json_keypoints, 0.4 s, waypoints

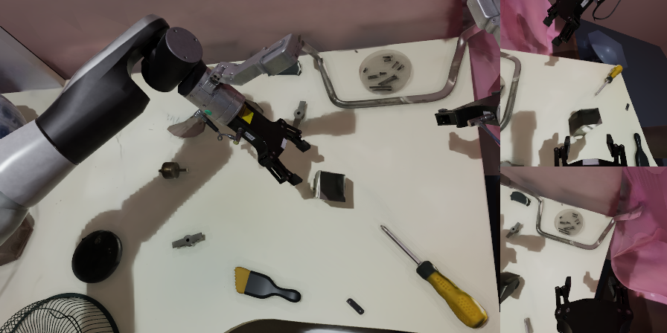R 492 -312 129, 54 20 -82, 35 -94 0, 69. L 415 -55 102, -29 -61 -74, -94 5 33, 68. Camera 156 -195 700, 36 32 -87, 13 -95 -29
{"right": {"points": [427.2, -336.6, 226.5, 476.3, -270.1, 128.7, 507.6, -353.8, 128.3]}, "left": {"points": [449.2, 18.6, 190.4, 373.3, -52.7, 116.4, 456.2, -57.0, 87.6]}}

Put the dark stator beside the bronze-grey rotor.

{"right": {"points": [427.4, -336.9, 226.5, 476.3, -270.3, 128.7, 507.7, -354.1, 128.3]}, "left": {"points": [372.3, 5.7, 205.5, 340.8, -60.8, 100.9, 428.8, -59.7, 111.2]}}
